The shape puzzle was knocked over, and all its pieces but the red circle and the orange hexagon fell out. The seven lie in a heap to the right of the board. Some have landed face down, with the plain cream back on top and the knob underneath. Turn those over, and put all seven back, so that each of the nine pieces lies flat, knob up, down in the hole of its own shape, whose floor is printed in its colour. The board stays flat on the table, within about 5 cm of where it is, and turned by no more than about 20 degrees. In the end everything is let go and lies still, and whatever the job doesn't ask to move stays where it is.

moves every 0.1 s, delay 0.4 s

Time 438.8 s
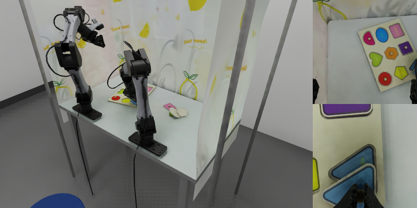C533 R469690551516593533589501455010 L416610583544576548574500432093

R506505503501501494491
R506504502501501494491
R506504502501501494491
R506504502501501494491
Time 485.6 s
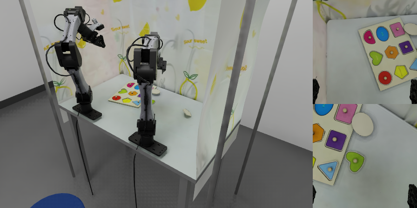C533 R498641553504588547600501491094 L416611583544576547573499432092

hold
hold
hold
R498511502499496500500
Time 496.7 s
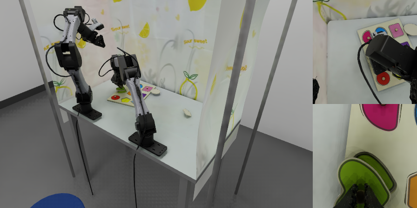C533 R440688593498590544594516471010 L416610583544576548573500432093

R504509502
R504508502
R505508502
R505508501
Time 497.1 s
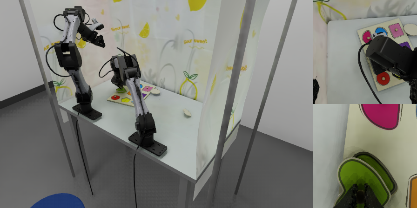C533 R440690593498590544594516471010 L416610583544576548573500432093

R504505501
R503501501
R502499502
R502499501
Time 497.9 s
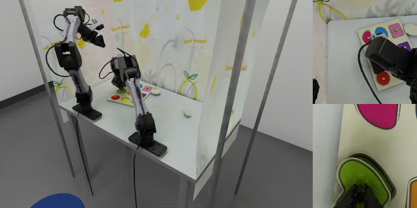C533 R441692593500590543594515470010 L416610583544576548573500432093

R505503502501502500491
R507503501
R508499501
R510497501501502499491
R509497500
R508497499
R507497498
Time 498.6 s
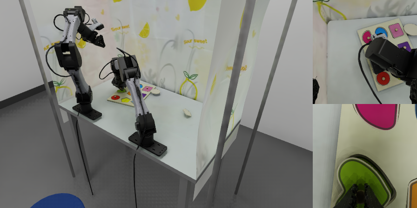C533 R441693593500590544594515470010 L416610583544576548573500432093

R507498498
R507498498
R506497497
R506498497
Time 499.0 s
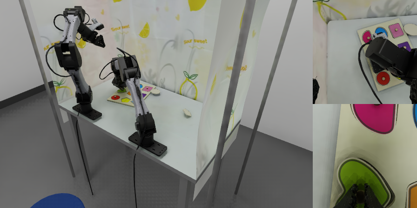C533 R442693594501589545594515469010 L416610583544576548573500432093

R505498497
R504498497
R503498497
R503498498
R502498498
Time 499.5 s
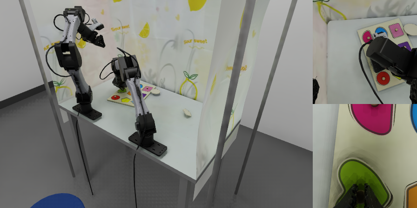C533 R442693594501589546594515469010 L416610583544576548573500432093

R501497499
R500497499
R499497499
R499497499
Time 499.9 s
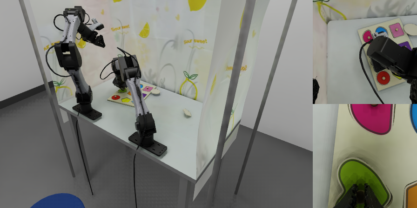C533 R443693594501589546594515468010 L416610583544576548573500432093

R499497500
R498497501
R498497501
R498497501
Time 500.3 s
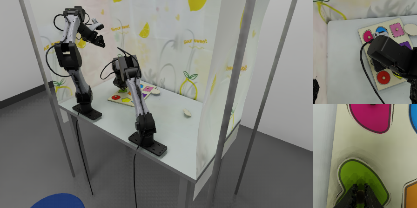C533 R444693594502589545594514468010 L416610583544576548573500432093

R498497501
R498498501500500501514
R498498501500500501511
R498497501500500501509
R496496504
R496495505503499501500
R496495505503499501500
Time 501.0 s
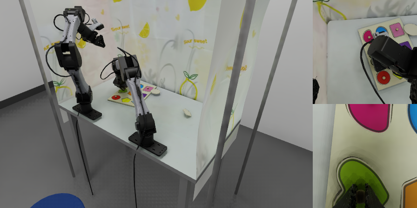C533 R444693593502590544594513468016 L416610583544576548573500432093

R497495504502499501513
R497494504502499501513
R497484504502499501508
R497475503
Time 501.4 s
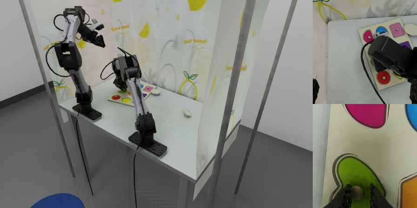C533 R444693593503590543594513467021 L416610583544576548573500432093

R504465501500493500500
R510460498498487498500
R522468496496482497507
R529480494495478496507
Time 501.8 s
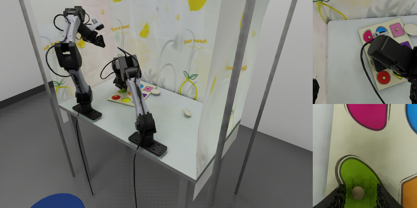C533 R444692593502590544594513467033 L416610583544576548573500432093

R533493491494476496513
R532502490494474496509
R529507487494473497514
R527509486494472497509
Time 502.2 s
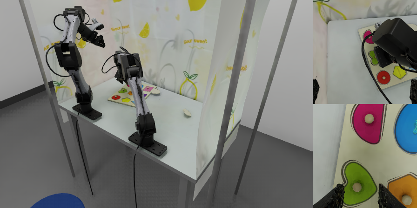C533 R449681595500590543596512475038 L416610583544576548573500432093

R526508487494472498514
R526506489495472498509
R526505488495472498514
R525504488496472499509
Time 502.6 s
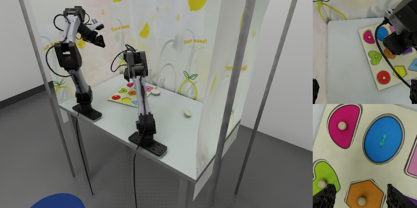C533 R462679594496592540599507493055 L416610583544576548573500432093

R525502489497472500511
R524501491497471500506
R524500493498471501500
R524502494498471501500
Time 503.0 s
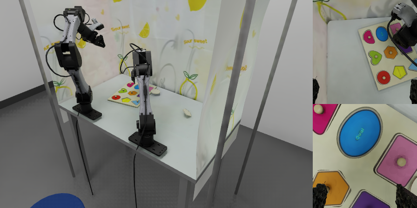C533 R474680593492594534599504514073 L416610583544576548573500432093

R512511492497478502500
R509520490494479502500
R507526490493480503500
R507525492493481503500
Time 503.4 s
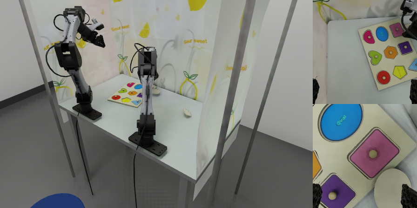C533 R486676592487594532594501535081 L416610583544576548573500432093

R504525492494485504500
R504524492494487504500
R501523492494488504500
R500523494495488504500
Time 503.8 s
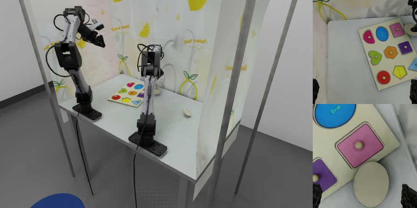C533 R493674591484594530587499550081 L416610583544576548573500432093

R500524494494489504500
R501524494494490505500
R501524494494490505500
R500524493494491505500
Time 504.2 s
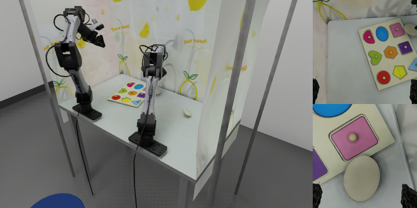C533 R497674591482594528582499558081 L416610583544576548573500432093

R496523493494492505500
R493523494494494505500
R491523495495495505500
R491524496495496505500
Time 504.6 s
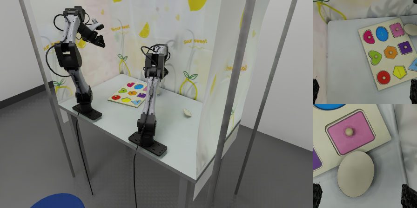C533 R500674590480594527578498563081 L416610583544576548573500432093

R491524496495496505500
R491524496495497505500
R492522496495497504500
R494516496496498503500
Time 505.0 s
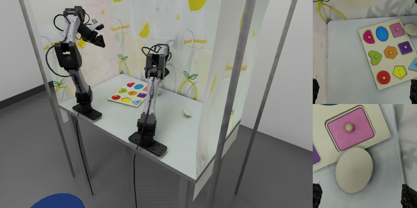C533 R501674590480595526576498565081 L416610583544576548573500432093

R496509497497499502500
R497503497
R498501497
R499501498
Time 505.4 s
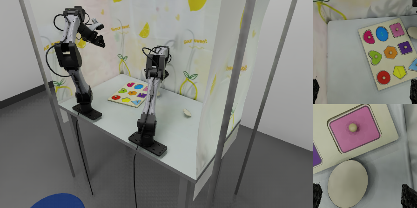C533 R500679590477595523574502567081 L416610583544576548573500432093

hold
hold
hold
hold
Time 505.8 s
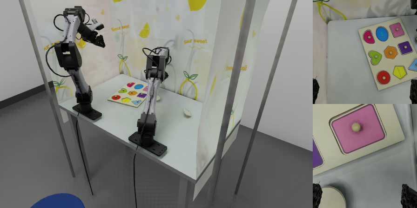C533 R499680589475594521574504567081 L416610583544576548573500432093

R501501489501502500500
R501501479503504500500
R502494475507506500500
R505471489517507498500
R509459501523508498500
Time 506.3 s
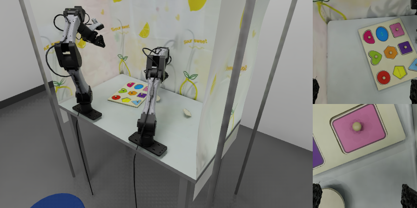C533 R499681588475595520574506567081 L416610583544576548573500432093

R509462501523509498500
R508471507519507498500
R507477506516507499500
R507478507516506499500
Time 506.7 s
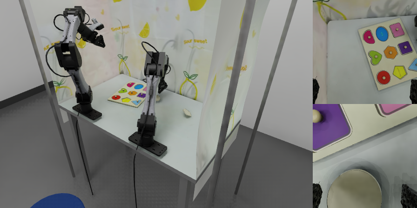C533 R497689572473596511575513564081 L416610583544576548573500432093

R506477501514506499500
R507473506514505499500
R507472511515505498500
R506475510514505498500
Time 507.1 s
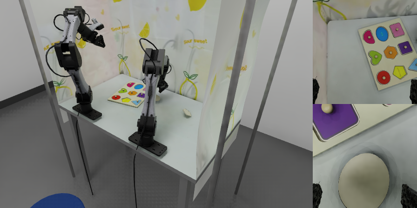C533 R498687567474595520579508561081 L416610583544576548573500432093

R506477507512505499500
R506476507512504499500
R507476508512504499500
R506476506512504499500
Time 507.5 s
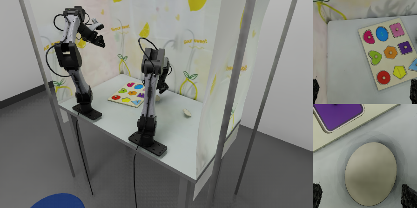C533 R498687563475594524581506559081 L416610583544576548573500432093

R506476509512504498500
R506476512511504498500
R506477515511503498500
R506478515511503498500
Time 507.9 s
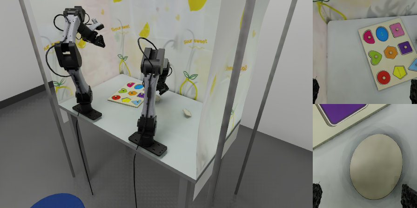C533 R498687560475593526582506557081 L416610583544576548573500432093

R506478514510502498500
R505478513510502498500
R505480512509502499500
R504486509506502499500
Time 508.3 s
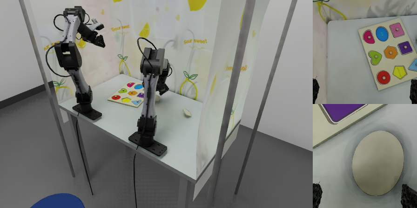C533 R498686560475593528582505556081 L416610583544576548573500432093

R502495505
hold
hold
hold
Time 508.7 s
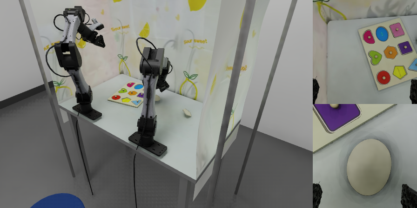C533 R499681562477591535583500555081 L416610583544576548573500432093

R498507503
R496512506
R495518509
R494524509
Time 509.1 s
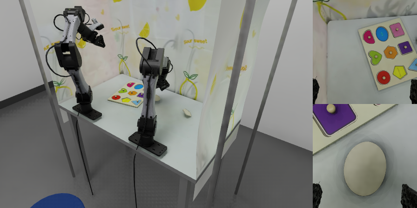C533 R500680563478590537584499554081 L416610583544576548573500432093

R492529509496499500500
R490531509496498500500
R491527506496498500500
R494522505
R496519504
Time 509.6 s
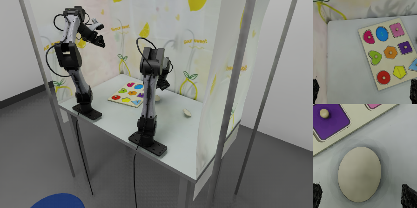C533 R500682566478589539585498553081 L416610583544576548573500432093

R496519503
R496521501
R495523498497499500500
R495523497496499500500
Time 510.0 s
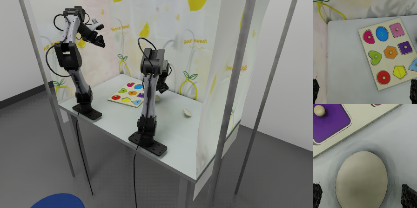C533 R499687567477590537584499554081 L416610583544576548573500432093

R494525495496499500500
R494525495496499500500
R494525495495499500500
R494522495495499500500
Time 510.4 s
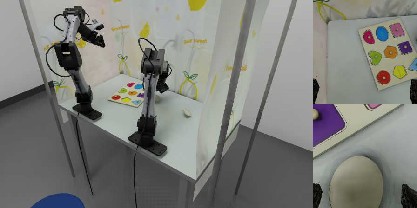C533 R499689569478589539584498554081 L416610583544576548573500432093

R494520495496499500500
R494517495496498500500
R494517495496498500500
R494516495496498500500
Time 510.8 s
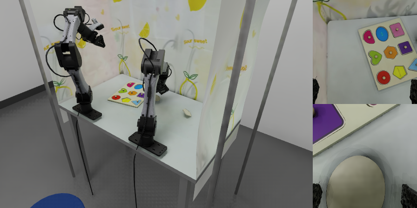C533 R499691569478589539585498553081 L416610583544576548573500432093

R494516495496498500500
R495515495496498500500
R497510496497499500500
R499505497
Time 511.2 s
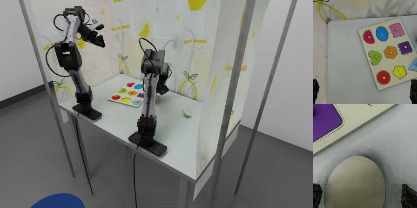C533 R499692569478589539585498553081 L416610583544576548573500432093

hold
hold
hold
hold
